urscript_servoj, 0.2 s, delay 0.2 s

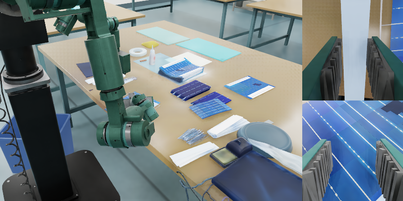R joints -92 75 65 -82 62 35 -63, 342 -71 25, 27 75 -61, 94 -34 0, 35. L joints 39 93 -21 -64 -46 89 -89, 366 106 69, 0 -1 -100, 23 -97 1, 20. Camera -124 -987 681, 45 73 -52, 85 -53 0
servoj([-1.6129, 1.3081, 1.1358, -1.4324, 1.0751, 0.6123, -1.0982]) # right
rq_move(144) # right
servoj([0.6775, 1.6236, -0.3645, -1.1217, -0.8044, 1.5530, -1.5460]) # left
rq_move(193) # left

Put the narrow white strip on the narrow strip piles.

rq_move(148) # right
servoj([0.7577, 1.3249, -0.4377, -1.3923, -0.8203, 1.5868, -1.4079]) # left
rq_move(204) # left
